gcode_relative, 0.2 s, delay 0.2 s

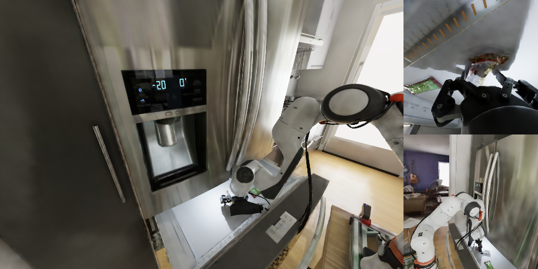R 563 57 -182, 29 -24 -93, 62 78 -1, 84. Camera 265 549 514, 67 -61 -41, -68 -73 -3

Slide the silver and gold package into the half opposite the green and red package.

G91 G1 X2.7 Y21.6 Z-0.1 A-0.4 B0.0 C6.1 S84.4
